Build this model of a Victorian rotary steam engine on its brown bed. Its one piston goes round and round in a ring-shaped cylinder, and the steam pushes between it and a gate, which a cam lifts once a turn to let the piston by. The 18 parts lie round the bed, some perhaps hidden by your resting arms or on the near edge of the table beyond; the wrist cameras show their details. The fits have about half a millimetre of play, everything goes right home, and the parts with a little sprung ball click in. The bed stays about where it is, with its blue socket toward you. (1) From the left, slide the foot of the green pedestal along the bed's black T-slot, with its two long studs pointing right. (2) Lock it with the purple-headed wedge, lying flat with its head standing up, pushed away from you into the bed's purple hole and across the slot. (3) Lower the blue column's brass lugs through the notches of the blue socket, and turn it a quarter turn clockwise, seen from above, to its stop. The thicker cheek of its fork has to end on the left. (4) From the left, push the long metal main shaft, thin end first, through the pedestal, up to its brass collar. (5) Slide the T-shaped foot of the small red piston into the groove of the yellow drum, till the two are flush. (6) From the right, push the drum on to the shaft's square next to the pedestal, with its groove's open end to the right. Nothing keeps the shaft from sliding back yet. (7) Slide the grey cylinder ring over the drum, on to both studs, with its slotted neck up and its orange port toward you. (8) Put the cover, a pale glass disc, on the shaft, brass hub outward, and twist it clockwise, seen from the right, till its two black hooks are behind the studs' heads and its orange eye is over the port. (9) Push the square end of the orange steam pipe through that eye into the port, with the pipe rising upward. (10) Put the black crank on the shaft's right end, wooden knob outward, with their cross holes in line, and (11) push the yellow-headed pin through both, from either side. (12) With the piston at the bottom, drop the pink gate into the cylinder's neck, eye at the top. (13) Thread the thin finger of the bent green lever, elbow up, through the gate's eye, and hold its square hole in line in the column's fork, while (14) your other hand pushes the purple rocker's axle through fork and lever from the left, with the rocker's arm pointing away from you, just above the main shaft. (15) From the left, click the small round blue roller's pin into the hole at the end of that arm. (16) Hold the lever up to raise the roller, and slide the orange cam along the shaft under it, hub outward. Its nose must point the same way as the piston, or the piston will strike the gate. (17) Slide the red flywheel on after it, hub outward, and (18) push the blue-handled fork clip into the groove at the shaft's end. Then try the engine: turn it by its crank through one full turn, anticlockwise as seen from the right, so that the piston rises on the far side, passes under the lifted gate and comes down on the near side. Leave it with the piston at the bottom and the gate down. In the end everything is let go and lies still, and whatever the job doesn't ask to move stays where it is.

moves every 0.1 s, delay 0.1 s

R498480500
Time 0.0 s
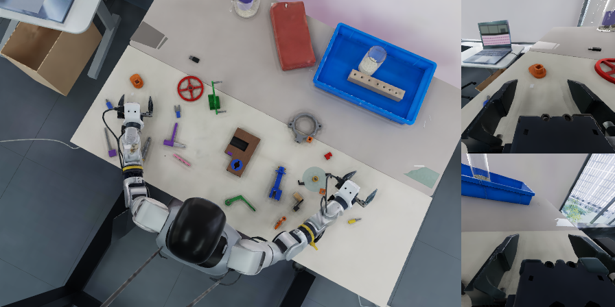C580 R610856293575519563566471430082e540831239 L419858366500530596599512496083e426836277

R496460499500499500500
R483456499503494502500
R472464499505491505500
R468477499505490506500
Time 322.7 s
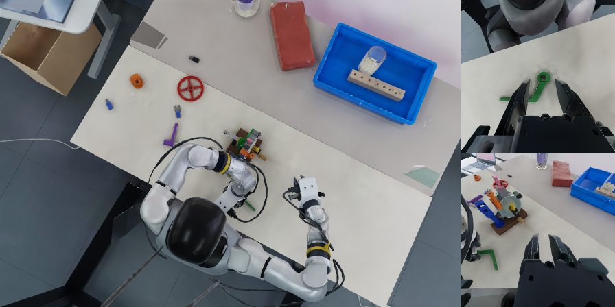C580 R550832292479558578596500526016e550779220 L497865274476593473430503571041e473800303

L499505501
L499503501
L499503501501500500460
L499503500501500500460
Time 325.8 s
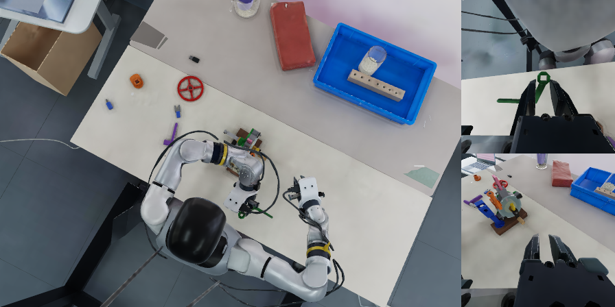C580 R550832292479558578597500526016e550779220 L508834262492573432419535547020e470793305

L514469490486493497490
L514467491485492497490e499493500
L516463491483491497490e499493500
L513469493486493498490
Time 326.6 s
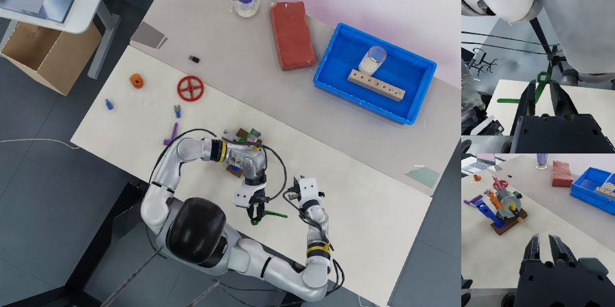C580 R550832292479558578597500526016e550779220 L518814258509545411414549516020e470791305

L515463499482490497490
L518456501478488497490
L518454503478488497490
L517455506478489497490
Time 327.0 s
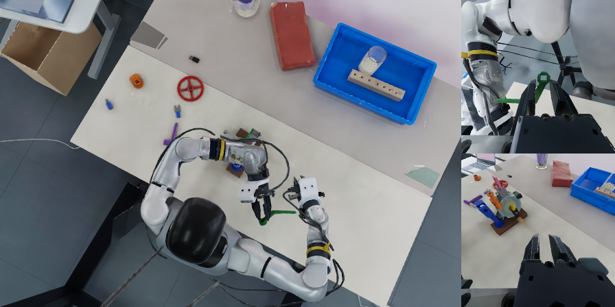C580 R550832292479558578597500526016e550779220 L522804258519529406414552499020e469792306

L517456510477488497490
L517458513477488497490
L515459515477487497490
L514460518478487497490
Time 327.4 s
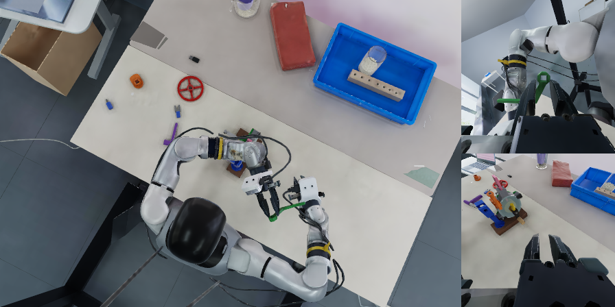C580 R550832292479558578597500526016e550779220 L529790262535502406418549471020e468793306

L512462520478488497490
L510465520478489497490
L509467523478489497490
L507471526478488498490
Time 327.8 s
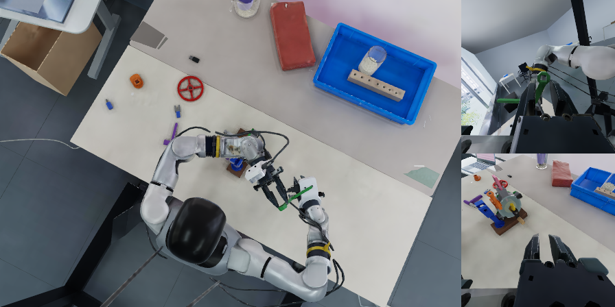C580 R550832292479558578597500526016e550779220 L533781269549479415425541447020e466795307

L505473526478489498490
L503477528478489498490
L502479529478489497490
R493494504508499498509 L499482531479488497490
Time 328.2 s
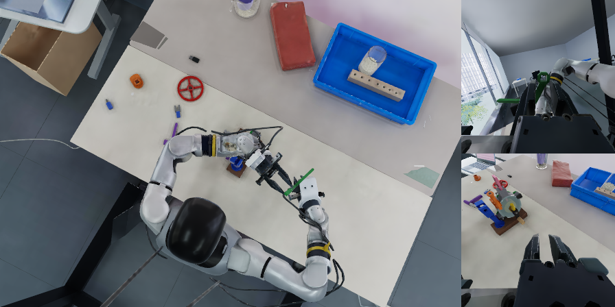C580 R550832292479558578597500526016e550779220 L536775279560460431434524429020e463799308

R487487509515499496509 L497484532479488497490
R480482511521498494505 L495488533479489497490
R478480512522497494500 L494491533479489497490
R476480512522497494500 L491495534480489497490
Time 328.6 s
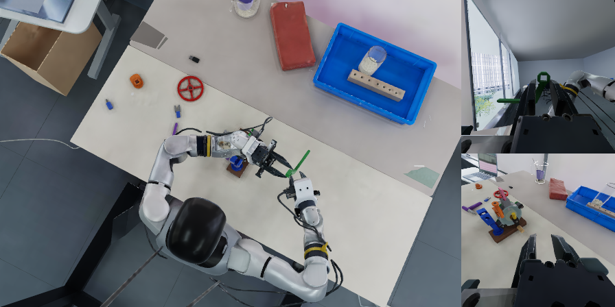C580 R546827296482543589596489525024e551780220 L536774291569445453447505416020e459805308

R476480512522497494500 L489498534480489497490e487523497
R476480512522497494500 L487503534480489497490e487526495
R476480511522497494500 L485505533481489496490
R477481510521497495500 L483510527483490497490
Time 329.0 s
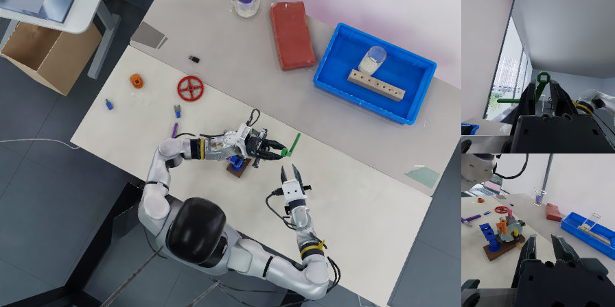C580 R539820301482519597594475522024e553785221 L532777304574436480460481410020e454812306

R477481509520496495500 L480514526484490496490
R482485507515497496500 L483510518488493497490
R485487506514498495500 L483512515489494496490
R485486507515498495500 L482517515488493497490
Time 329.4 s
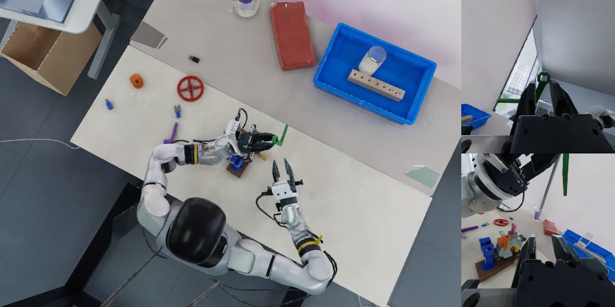C580 R534815304481501598593467518024e554792223 L527784312574433500470466411020e449819303

R484486507515498495500 L481521516488493497490
R485486506514498495500 L481518514489494497490e488520485
R487487505512498495500 L483516512491495497490e490518485
R487489505511498496500 L485512509493496497490
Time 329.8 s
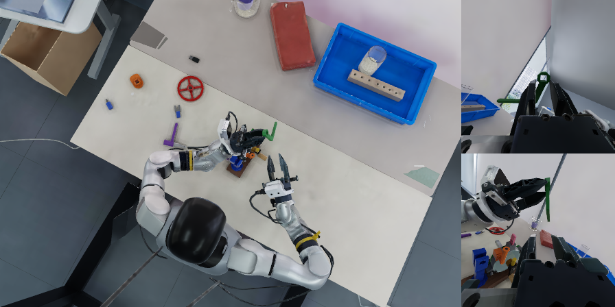C580 R529811307479486597591460514024e555798226 L521795320573435520478450416020e445825299

R489490504509498497500 L489507504496497497490
R490492503508498498500 L491506503496497497490
R491491503508499497500 L494501500498499497490
R490491503508499497500 L496497498
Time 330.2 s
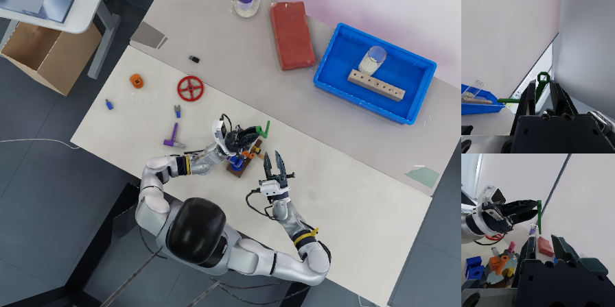C580 R527809308478478595589456511024e555801228 L518799322572435526481446418020e443828296

R490491503508498497500 L497495497
R490492503508498498500 L498495497
R491492503508498498500 L498495497
R490491502508498498500 L498495497
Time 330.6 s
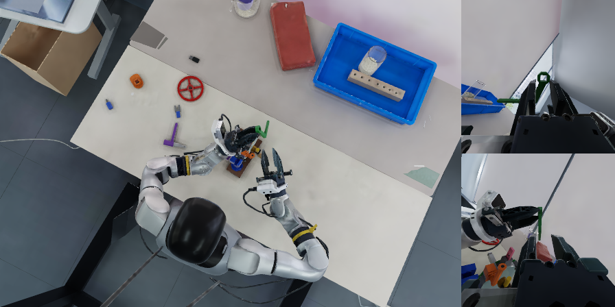C580 R525807310477471593588453508024e555804230 L518798322571435526481446418020e443829296

R492492501506499498500 L498496497e499504496
R494494500504499499500 L499498498e500504496
R495496500 L500498498
R495496499 L501498498
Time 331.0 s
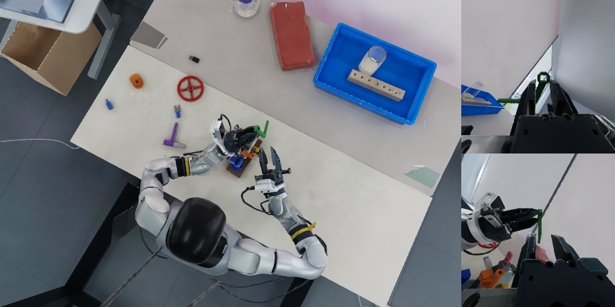C580 R524806310477468592587451505024e555806231 L517798322570434526480446418020e443830295

R495496499 L501499498
R496496499
R496497499
R497498499
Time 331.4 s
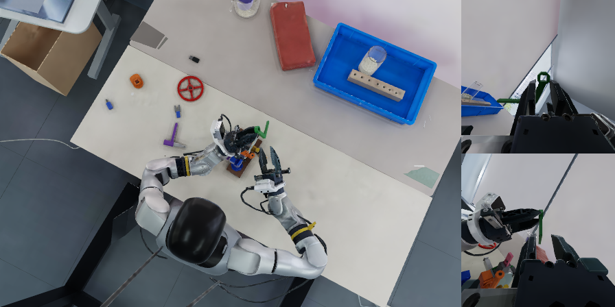C580 R523805310476467591587451505024e555806231 L518798321571434525480447418020e443830295

R498499499
hold
hold
R499500507500500501500
R499501514500501502500
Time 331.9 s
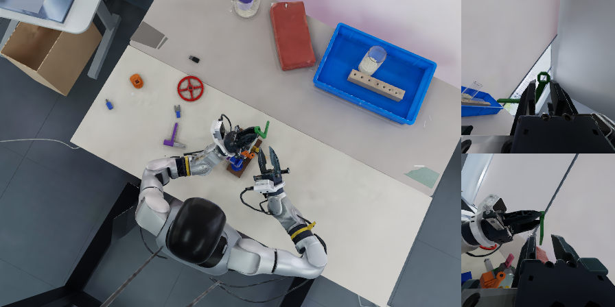C580 R522805310475466591587452506024e555807232 L518797321570434525479447418020e443830295

R500503519
R503506518498503501500
R504506515497503501500
R504505510497503501500
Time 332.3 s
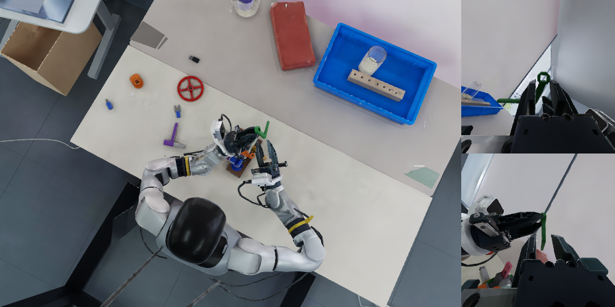C580 R521804316477465591588453504024e554810236 L518797321570434525479447418020e443830295

R503504508
R502504509
R502503510
R503504510
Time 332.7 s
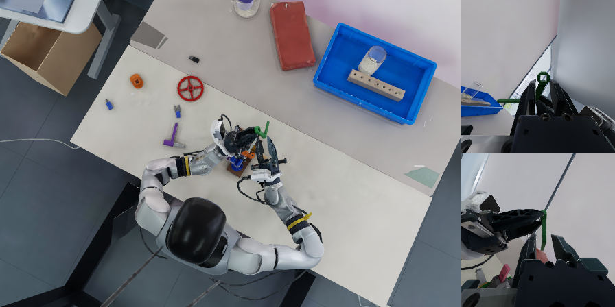C580 R521805318478465591589454504024e554811238 L518797321570434525479447418020e443830295

R503504509
R502503507
R502503504
R502503502499500500476
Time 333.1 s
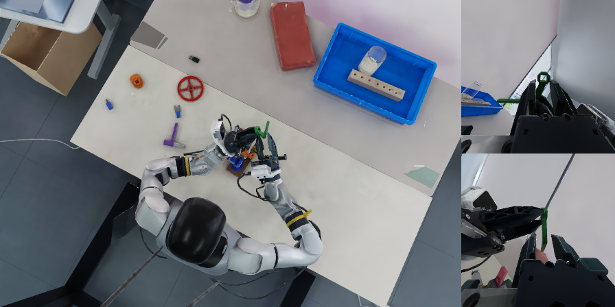C580 R522805320478466591588454504024e553812240 L518797321570434525479447418020e443830295

R502503502499500500476
R501502501499500500489
R501502501499500500495
R501502501499500500495
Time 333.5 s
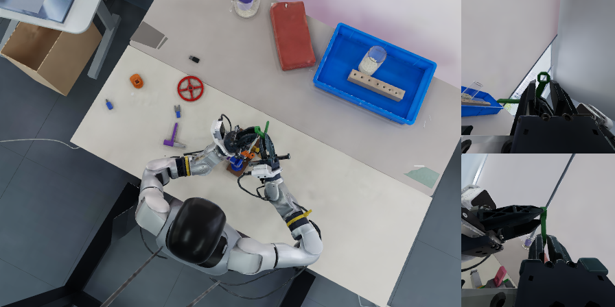C580 R522805321478466591589454504007e553812240 L518798321571434525480447418020e443830295

R501502501499500500495
hold
hold
hold
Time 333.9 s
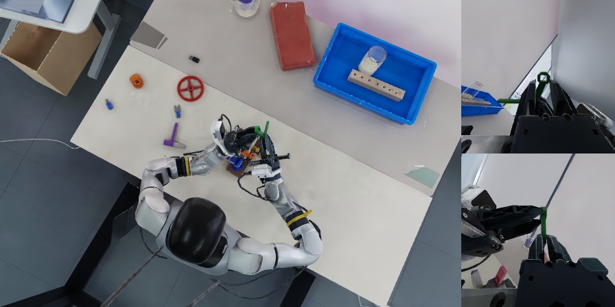C580 R522805321478466591589454504007e553812240 L518798321571434526480447418020e443830295

hold
L500499500501500500515
L500499500501500500516
L500499500500500500513
R499497499
R499497499
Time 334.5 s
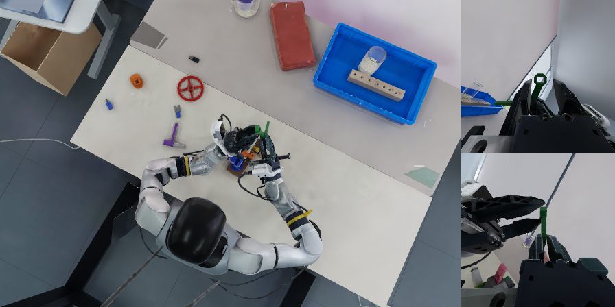C580 R522806321478467592588453504007e553812240 L518798321571434525480447418034e443830295

R499497499
R499497499
R499498499
hold
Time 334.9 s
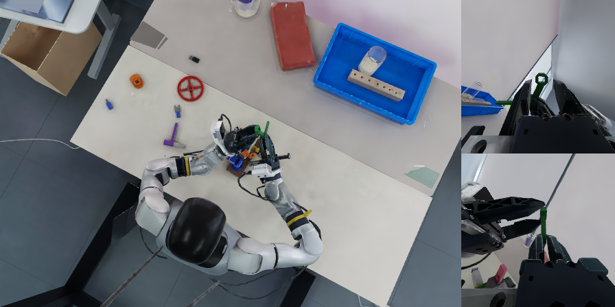C580 R522806321478467592588454504007e553812240 L518798321571434526480447418034e443830295

L494507498501500502500
L487514496502500503500
L482519494503500503500
L483519492502500503500
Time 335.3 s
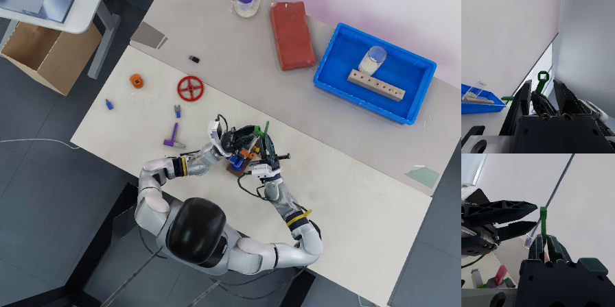C580 R522806321478467592589454504007e553812240 L514801321572436525482448417034e439829294

L485519494506500508500
L486520496510500513500
L487523498512500517500
L488527497512500517500
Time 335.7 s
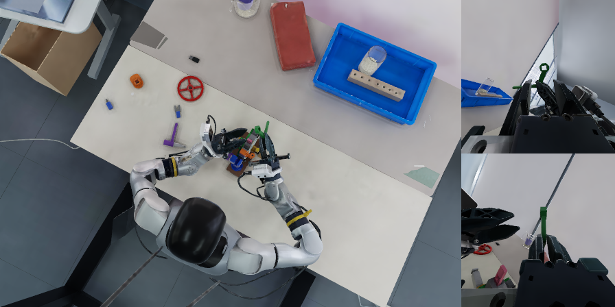C580 R522806321478467592589454504007e553812240 L508807320580443519490455411034e432828294

L489529497512500517500
L488532498512499517500
L487536500512499519500
L487537500512499519500
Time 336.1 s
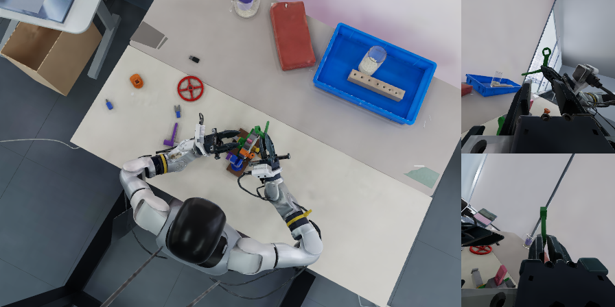C580 R522806321478467592589454504007e553812240 L504816319590458512497468405034e426824294

L487539500513499518500
L486541500512499518500
L485542501512498518500
L486538502511498516500
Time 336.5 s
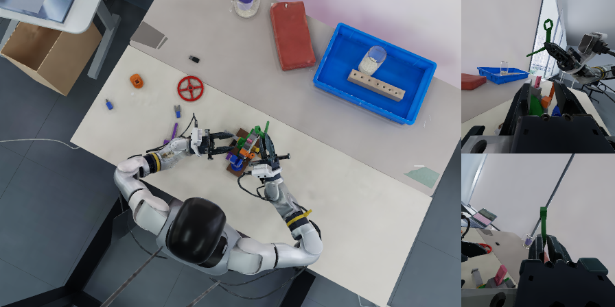C580 R522806321478467592589454504007e553812240 L500828319597477507503483401034e422822293

L489532502508498513500
L490527502506498510500
L491524502505499508500
L492521502504498507500
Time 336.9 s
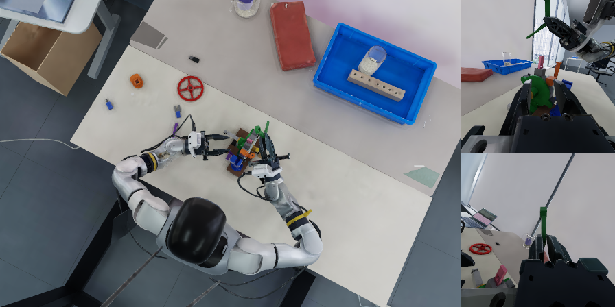C580 R522806321478467592589454504007e553812240 L498835319599487506505492400034e421822293

L493518501503499506500
L494515501502499505500
L493515503501498505500
L494514502501498504500
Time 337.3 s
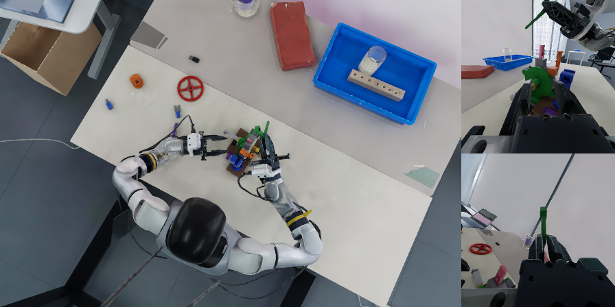C580 R522806321478467592589454504007e553812240 L497840319600493505505498400034e422822293

L494514501501498504500
L494513501501499504500
L495510501500499503500
L496507501
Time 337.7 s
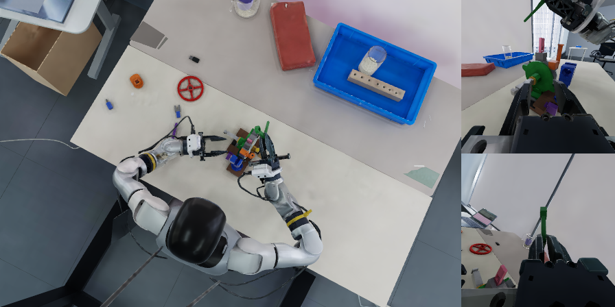C580 R522806321478467592589454504007e553812240 L496843319600496505505500400034e422823292

L497505501
L496505501
L496505501
L497504501
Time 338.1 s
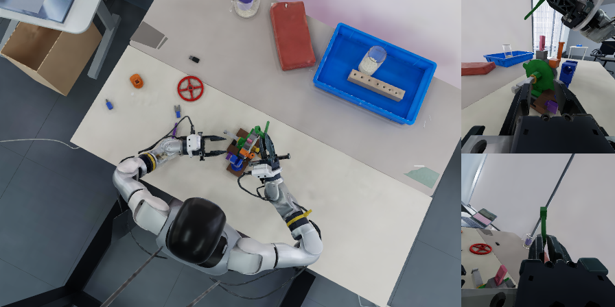C580 R522806321478467592589454504007e553812240 L495844319600496505505500400034e422823292

L498502501
hold
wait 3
R497494498498498492495
R495489496495496485495
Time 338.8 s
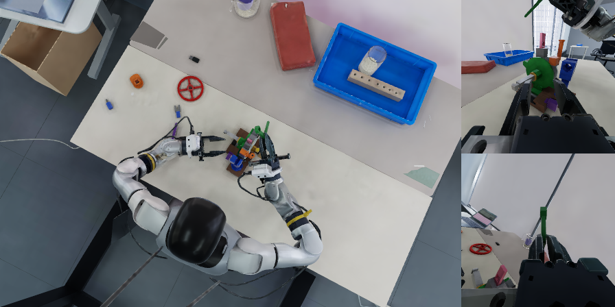C580 R522805320477468592588452505007e554810239 L495844319600497506506500400034e422823292

R492484495493495480495
R490484495491494481495
R490488494491494481495
R491491494491494481495
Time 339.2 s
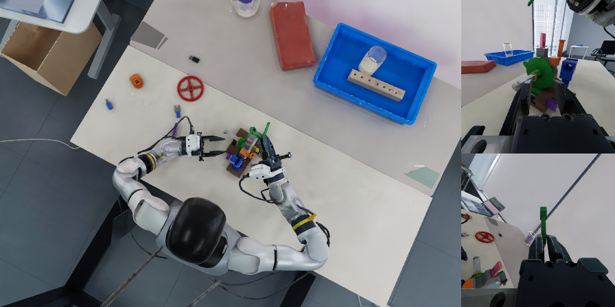C580 R519800318465483592572432515007e556800236 L495844319600497506506500400034e422823292

R492495495491495480495
R493496495491495480495
R494499495491495480495
R494500495491495480495
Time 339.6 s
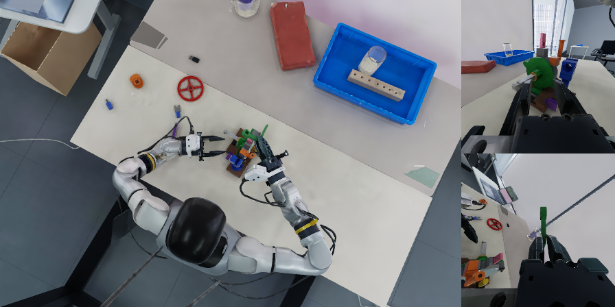C580 R517798316457499590555420525007e556793234 L495844319600497506506500400034e422823292

R494501495491495480495
R495502495491496479495
R496504495491496479495
R497505495492496479495
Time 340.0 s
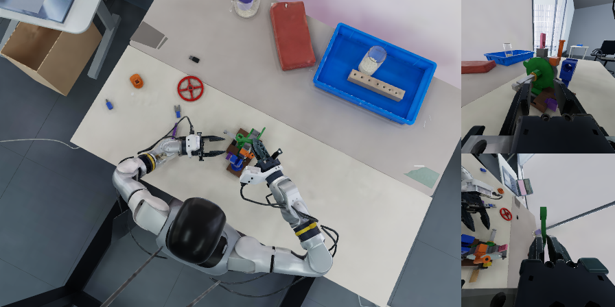C580 R513797314452522585528412539007e556788234 L495844319600497506506500400034e422823292

R498506496492496479495
R499506496492497479495
R498507496492497479495
R499509496492497479495
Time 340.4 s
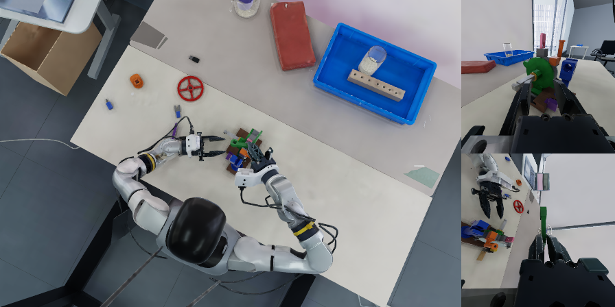C580 R510799311454541578503412548007e555785237 L495844319600497506506500400034e422823292

R499511496492496479495
R500512497491497478495
R499513497491497478495
R499514497492497479494
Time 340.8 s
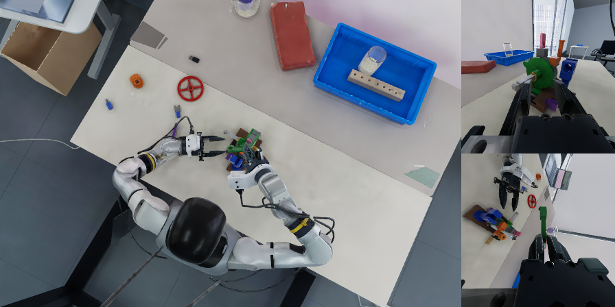C580 R507802308460559570476420554007e555783242 L495844319600497506506500400034e422823292

R501516497492498479494
R500515497492497479494
R500516497492497479494
R500517497492498479494
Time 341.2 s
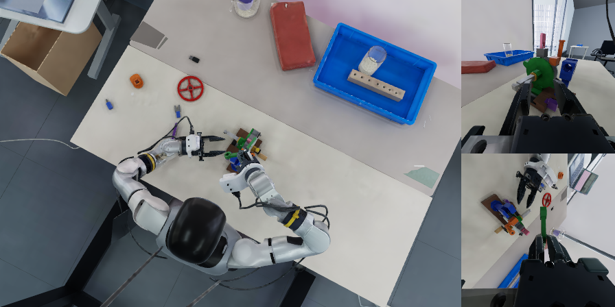C580 R505807306472574562453434558007e552780250 L495844319600497506506500400034e422823292

R500519497492498478494
R500519497492498478494
R501520497492498478494
R501521497493497479494
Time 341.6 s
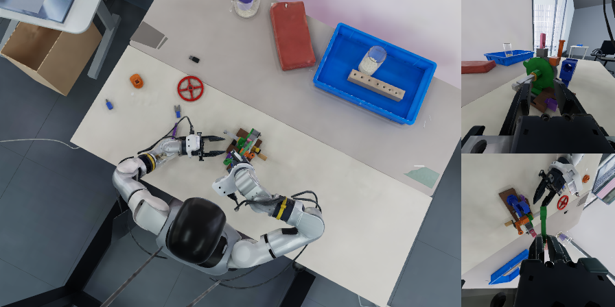C580 R503814304489584553434454560007e548777259 L495844319600497506506500400034e422823292

R500523497493497479494
R500524498493497478494
R500525499494498480494
R502523500495500483494e474490519
